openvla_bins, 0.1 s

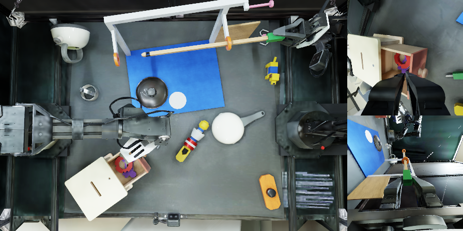R 283 -230 656, -99 15 -1, 0 -7 -100, 20. L -122 113 728, -47 34 81, 64 -50 58, 0. Camera 870, -1 -6 -100

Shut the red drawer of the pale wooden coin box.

128 128 128 128 128 128 30 127 125 137 124 123 127 0
